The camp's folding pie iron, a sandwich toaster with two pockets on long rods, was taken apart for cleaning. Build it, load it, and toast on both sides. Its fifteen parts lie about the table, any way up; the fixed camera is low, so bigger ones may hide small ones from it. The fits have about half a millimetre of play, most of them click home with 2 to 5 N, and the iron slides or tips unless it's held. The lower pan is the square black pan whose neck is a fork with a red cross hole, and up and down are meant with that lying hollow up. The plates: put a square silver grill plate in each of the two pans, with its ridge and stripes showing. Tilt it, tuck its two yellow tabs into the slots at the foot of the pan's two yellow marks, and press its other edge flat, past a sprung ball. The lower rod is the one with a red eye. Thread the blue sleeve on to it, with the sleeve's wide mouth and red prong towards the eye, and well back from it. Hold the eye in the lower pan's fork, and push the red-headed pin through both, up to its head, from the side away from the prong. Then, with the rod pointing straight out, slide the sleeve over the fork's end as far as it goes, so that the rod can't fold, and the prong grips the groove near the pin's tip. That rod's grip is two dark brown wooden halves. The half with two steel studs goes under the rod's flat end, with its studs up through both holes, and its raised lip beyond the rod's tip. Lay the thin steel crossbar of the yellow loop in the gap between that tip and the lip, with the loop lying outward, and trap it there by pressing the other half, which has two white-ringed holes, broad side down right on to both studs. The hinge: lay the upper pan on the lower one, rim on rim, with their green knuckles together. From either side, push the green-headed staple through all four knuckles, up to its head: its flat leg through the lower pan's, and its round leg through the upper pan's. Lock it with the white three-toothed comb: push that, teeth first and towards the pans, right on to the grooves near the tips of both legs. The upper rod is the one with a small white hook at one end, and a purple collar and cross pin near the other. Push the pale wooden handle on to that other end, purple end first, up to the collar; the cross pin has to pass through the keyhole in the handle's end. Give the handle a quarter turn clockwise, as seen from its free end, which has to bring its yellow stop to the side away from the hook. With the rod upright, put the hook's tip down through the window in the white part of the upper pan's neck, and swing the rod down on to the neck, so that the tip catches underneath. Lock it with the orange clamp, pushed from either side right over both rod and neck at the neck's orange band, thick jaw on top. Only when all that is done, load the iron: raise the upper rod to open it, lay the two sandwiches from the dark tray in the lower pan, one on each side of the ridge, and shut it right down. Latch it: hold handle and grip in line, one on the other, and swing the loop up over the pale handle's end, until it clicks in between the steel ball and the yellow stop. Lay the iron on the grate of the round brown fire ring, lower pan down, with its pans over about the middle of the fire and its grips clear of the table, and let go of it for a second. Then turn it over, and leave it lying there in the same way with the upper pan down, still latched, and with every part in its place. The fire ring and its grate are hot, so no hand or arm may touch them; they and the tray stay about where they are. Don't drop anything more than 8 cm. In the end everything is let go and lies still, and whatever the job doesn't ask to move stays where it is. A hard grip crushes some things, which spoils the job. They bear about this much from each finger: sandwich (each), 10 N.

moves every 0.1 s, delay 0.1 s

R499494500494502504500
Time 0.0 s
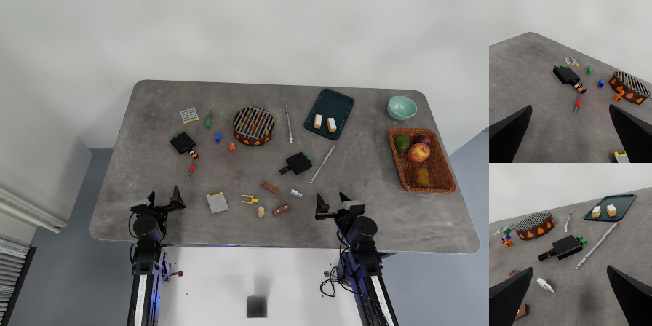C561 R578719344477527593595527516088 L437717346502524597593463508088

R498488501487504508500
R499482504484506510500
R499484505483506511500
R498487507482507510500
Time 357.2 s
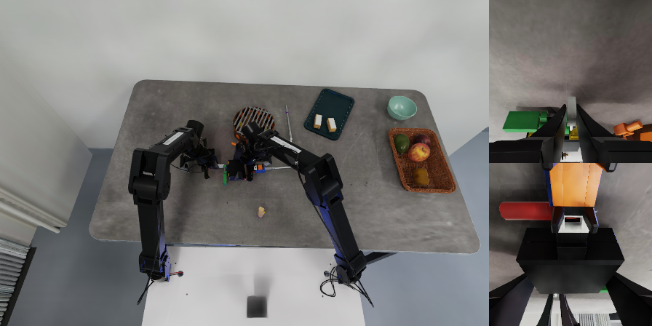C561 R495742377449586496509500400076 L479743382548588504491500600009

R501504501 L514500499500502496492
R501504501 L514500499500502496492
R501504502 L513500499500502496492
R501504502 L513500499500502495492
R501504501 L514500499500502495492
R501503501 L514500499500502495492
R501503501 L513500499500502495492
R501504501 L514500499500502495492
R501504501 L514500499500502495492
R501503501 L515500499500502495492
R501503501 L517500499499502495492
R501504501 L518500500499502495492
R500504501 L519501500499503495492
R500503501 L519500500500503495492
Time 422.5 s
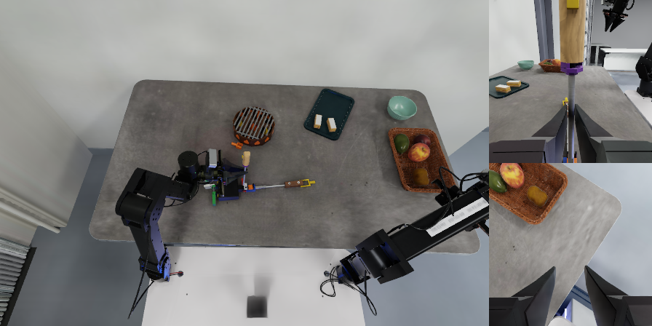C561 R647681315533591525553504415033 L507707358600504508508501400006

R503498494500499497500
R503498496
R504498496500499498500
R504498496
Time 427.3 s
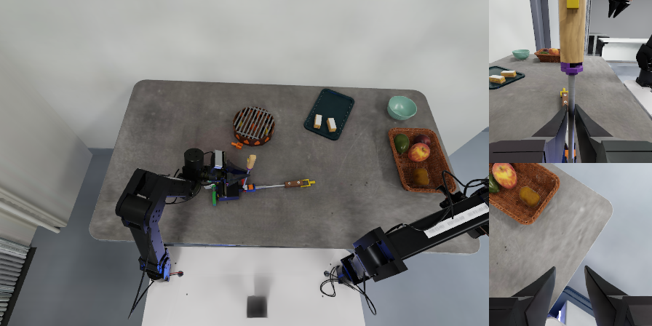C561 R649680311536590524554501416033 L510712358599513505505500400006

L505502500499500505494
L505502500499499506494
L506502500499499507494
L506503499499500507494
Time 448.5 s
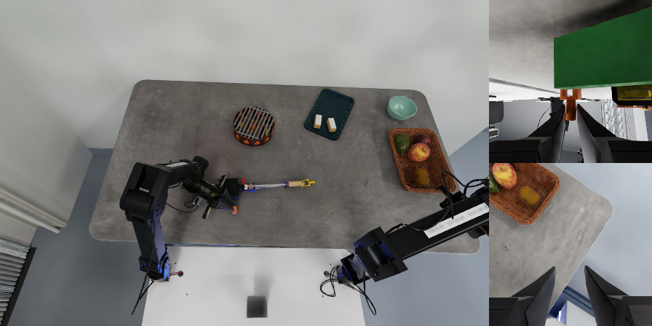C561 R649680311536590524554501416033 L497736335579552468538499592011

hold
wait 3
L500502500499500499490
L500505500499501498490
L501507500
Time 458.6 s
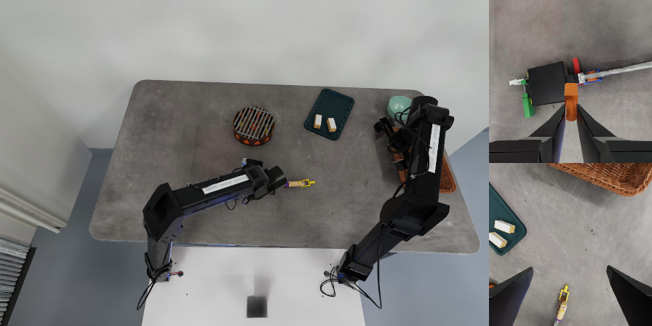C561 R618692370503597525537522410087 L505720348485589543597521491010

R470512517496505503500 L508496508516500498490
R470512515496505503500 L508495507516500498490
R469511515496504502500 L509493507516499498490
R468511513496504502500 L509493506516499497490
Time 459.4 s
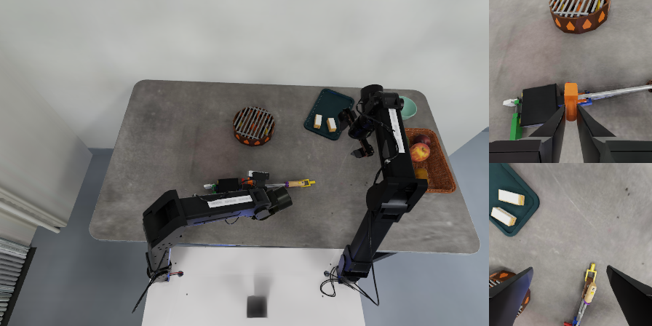C561 R592700383496598518529519406087 L510719350488568572598520498010

R467512507496504500500 L510502502516499495490
R466513504496504500500 L510506501515498495490
R466513502495504500500 L509513499515498495490
R466513503496505499500 L508516498515498495490
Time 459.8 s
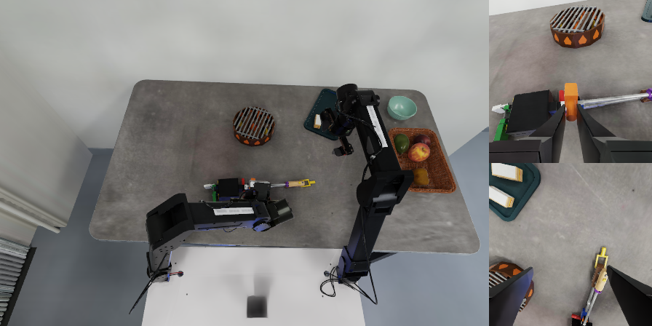C561 R577703386494599515527516405087 L513722350490555583599516501010

R466514500496505499500 L506516498514498494490
R466514497496504499500 L504516497514498494490
R466513498496504499500 L503516496513498494490
R466514497496504498500 L501514496512498495490
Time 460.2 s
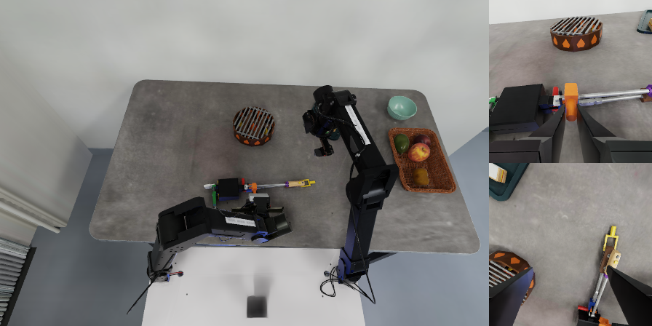C561 R563707386493599512523513404087 L514730348492542590599510504010

R466514494496504498500 L498512497510498495490
R467514493496504498500 L497512497510498495490
R482510495497503498500 L499507498507498496490
R482511494497503497500 L499506500505499498490
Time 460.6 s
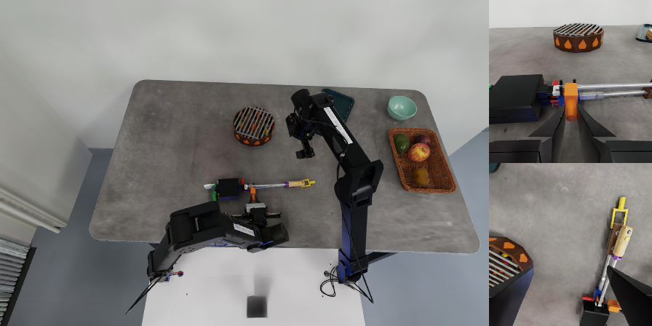C561 R549711385493599509521510403087 L513735346492532594600505507011

R475512491497503497500 L497507501505499498490
R469515489496503497500 L496511500505499499490
R478511491496502498500 L498506500503499499490
R482510491497503498500
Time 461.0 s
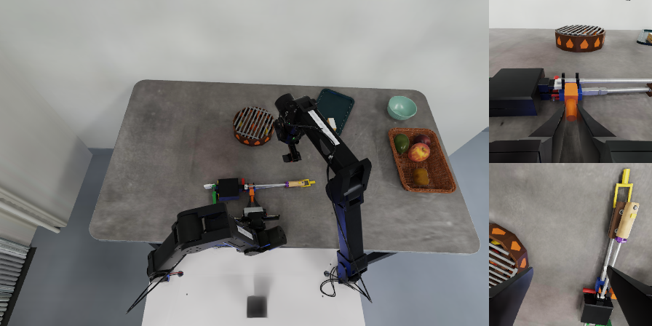C561 R538714383493600507519508402087 L512739346492528596600502508011

R477512489497503498500
R470515486496503497500
R479512488497502497500
R483511488497503497500
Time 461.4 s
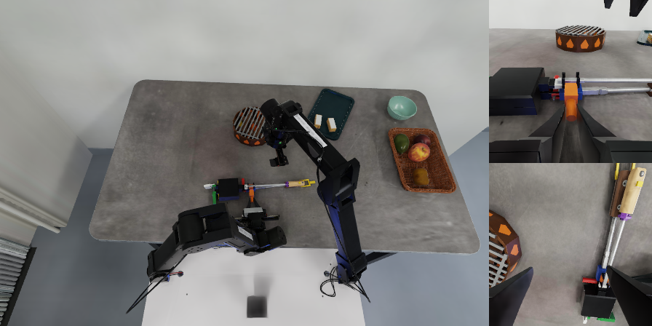C561 R528718379493600505518506402087 L512739346492528596600501508011

R479512486497504497500
R473515483497504496500
R481512485497502496500
R484511485498502496500
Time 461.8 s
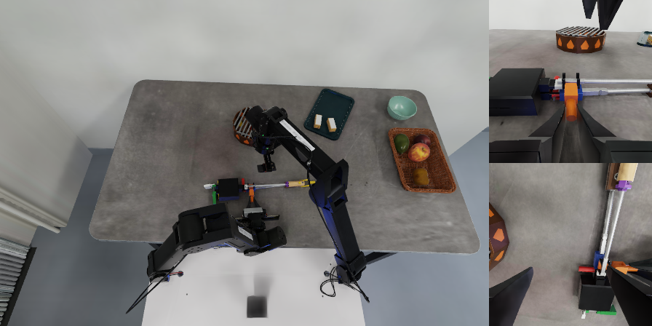C561 R516721374494600503516504401087 L512739346492527596600501508011

R482513484498503496500
R476516480498503496500
R471517475497503496500
R475516477498503496500
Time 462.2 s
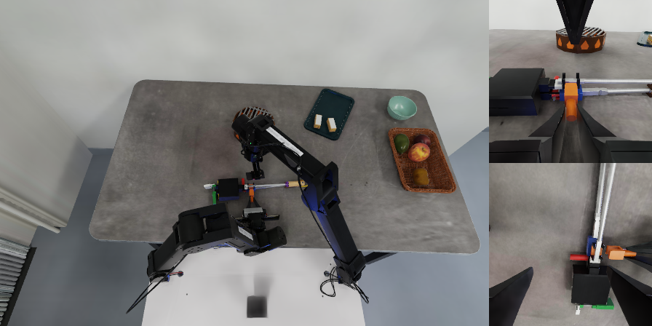C561 R509724369495600502513502401087 L512739346492527596600501508011

R482516481498503496500
R488513486499503496500
R492513489499503496500
R495513490499502496500
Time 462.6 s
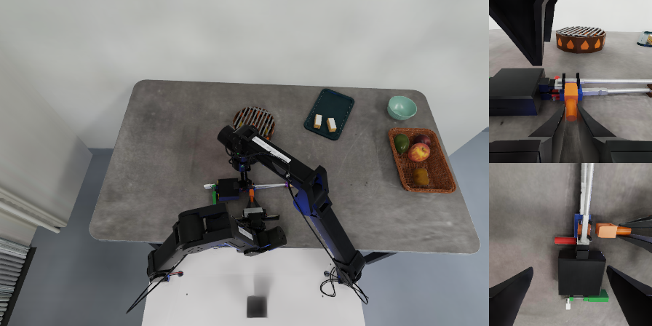C561 R501728362496600500511501401087 L512739346492527596600501508011

R496513491499501497500
R498513492499501497500
R499511493499501497500
R499509494499501497500
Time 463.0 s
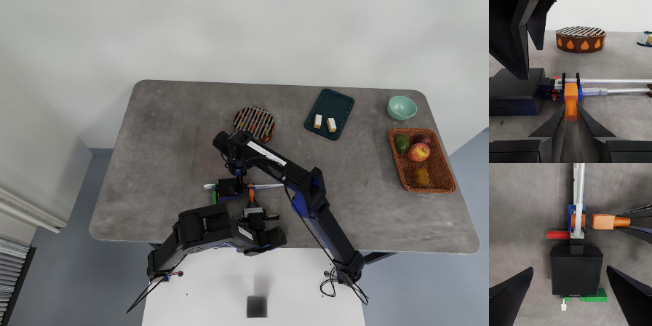C561 R498731360496600500510501400087 L512739346492527596600501508011

R499510493499501496500
R499510493499501496500
R500510494499501496500
R502507497499501497500
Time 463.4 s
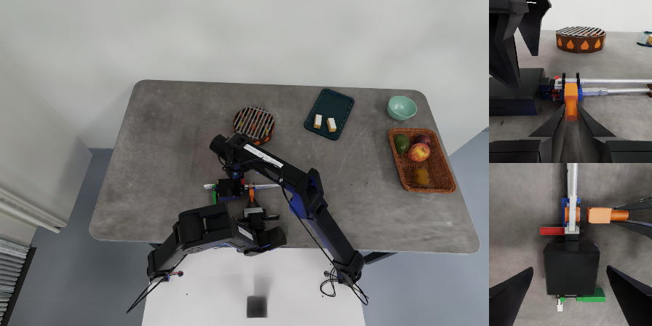C561 R495733357497600500509500400087 L512739346492527596600501508011

R504506498499501497500
R504505498500501497500
R504505498500500497500
R505504498499500497500
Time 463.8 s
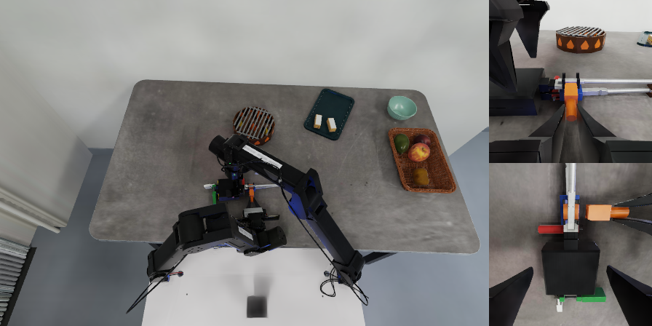C561 R495734357497600500509500400087 L512739346492527596600501508011

R505503498499500497500
R505503498
R503503499
R502502499
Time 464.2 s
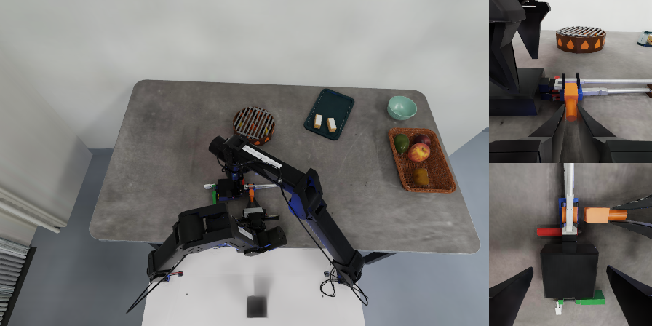C561 R496734357499600500509500400087 L512739346492527596600501508011

hold
hold
hold
R499508501
R499515501501500500500
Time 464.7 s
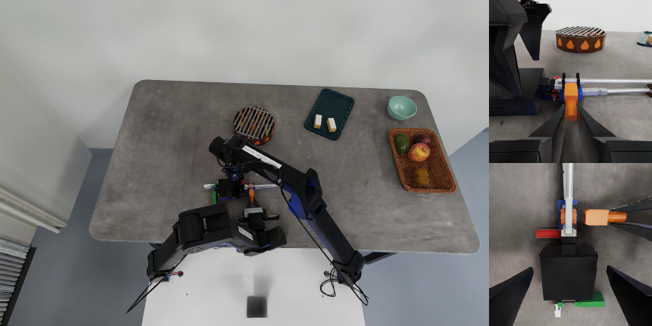C561 R496734357500600499509499400087 L512739346492527596600501508011

R499515502
R498511502
R496508503
R497508502502500501500
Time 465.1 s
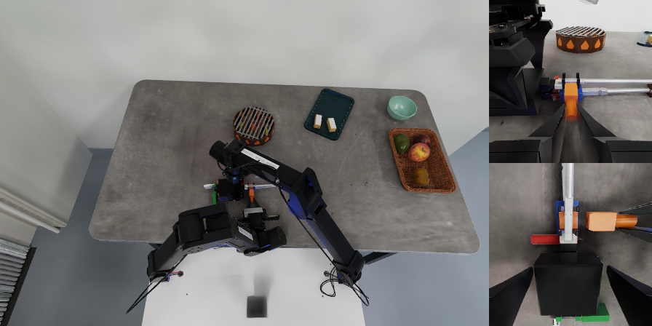C561 R497740357501600499509499400087 L512739346492527596600501508011

R498507502
R498507501
R497505501
R498506501
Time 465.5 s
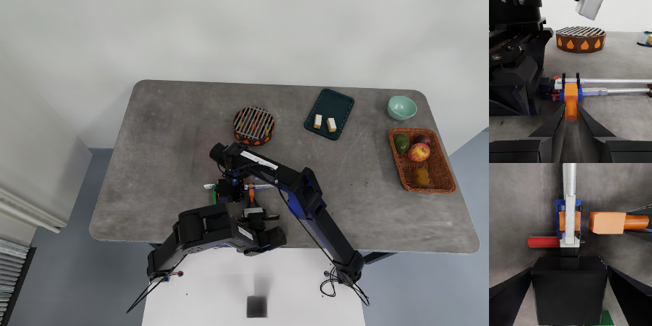C561 R497743357501600500509500400087 L512739346492527596600501508011

R498505501
R498502501501500501460
R498500501501501501460
R499500501501501501460
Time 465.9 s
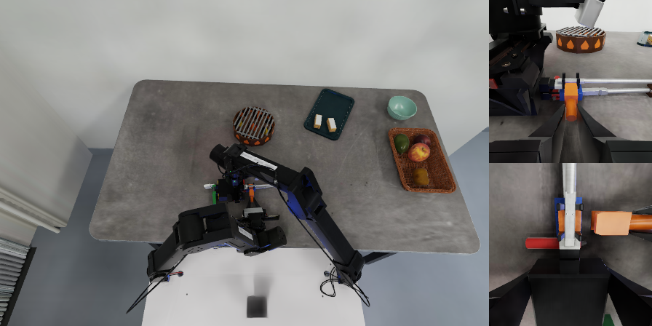C561 R496744357500600501509501400076 L512739346492527596600501508011

R499500501501500501460
R499500501500500501460
hold
hold
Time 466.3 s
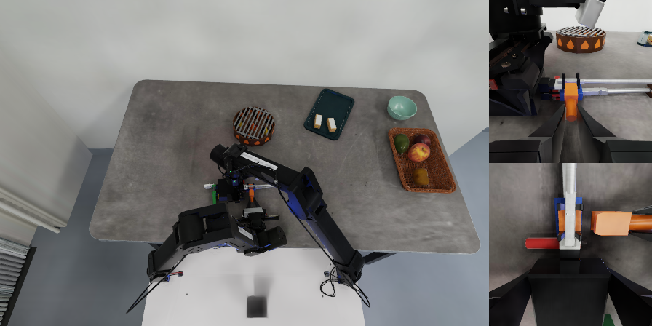C561 R496744357500600501509501400076 L512739346492527596600501508011

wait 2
L500500502499501499490
L500500503497501499490
L500500504497501499490
L500500505
L500500503
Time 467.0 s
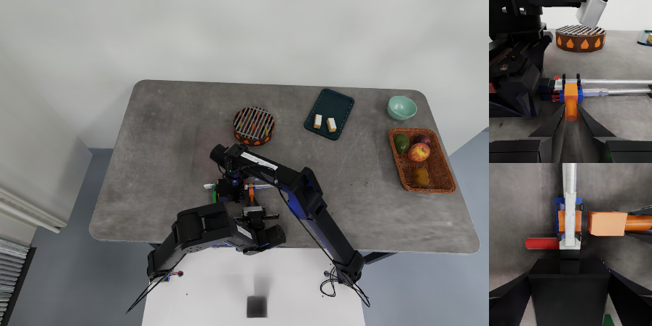C561 R496744357500600501509501400076 L512739347492529596600501508011

hold
hold
hold
L501500501
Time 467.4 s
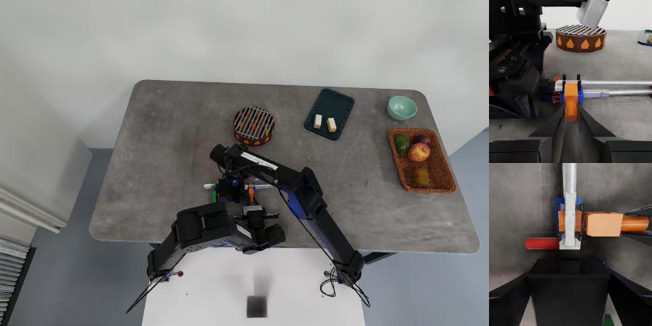C561 R496744357500600501509501400076 L512739348492529595600501508011

L502499501
hold
hold
hold
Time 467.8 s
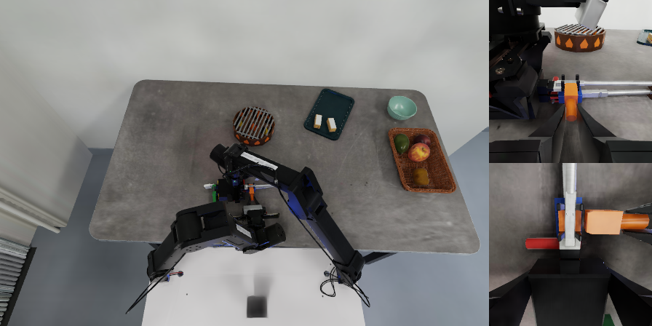C561 R496744357500600501509501400076 L512739348493530595600500507011

hold
L500500501
L500500503
L500500504
L500500504
L499500504
L499500504
